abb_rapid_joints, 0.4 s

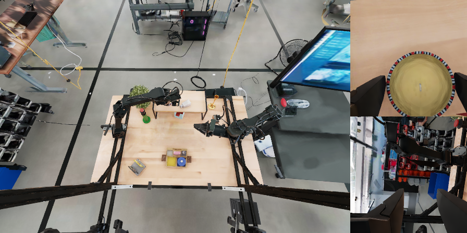R joints 27 64 60 -2 40 88, -59 -93 386, 24 97 -10, 11 -12 -99, 30. L joints 19 114 113 -74 -27 -61, 198 74 214, 50 -7 -86, -14 -99 1, 61. Camera -302 11 1037, 42 1 -91, 1 -100 0
T_ROB_R: MoveAbsJ [27.4,64.5,60.4,-2.4,39.7,87.7], vmax, fine, tool0;
T_ROB_R: g_MoveTo 29.7;
T_ROB_L: MoveAbsJ [18.6,114.2,113.2,-74.4,-27.3,-60.8], vmax, fine, tool0;
T_ROB_L: g_MoveTo 61.3;

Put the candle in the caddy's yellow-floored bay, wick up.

T_ROB_R: g_MoveTo 28.4;
T_ROB_L: MoveAbsJ [17.9,114.7,114.4,-75.4,-27.4,-61.6], vmax, fine, tool0;
T_ROB_L: g_MoveTo 51.3;
